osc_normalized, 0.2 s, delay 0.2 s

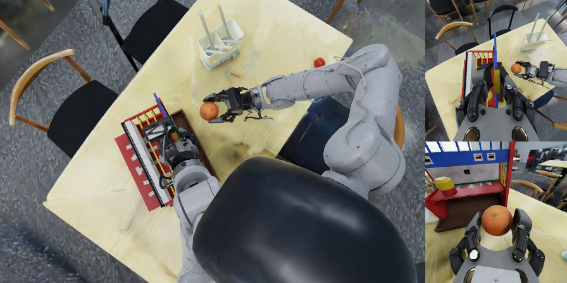R 376 -217 117, 63 77 -7, 77 -63 -1, 68. L 381 -78 338, 71 -40 -58, -45 -89 5, 14. Camera 196 -3 1179, 10 -13 -99, -80 -60 0

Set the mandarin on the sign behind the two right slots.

[0.026, 0.063, 0.020, 0.003, -0.014, 0.039, -0.05, 0.000, 0.000, 0.000, 0.000, 0.000, 0.000, 0.91]
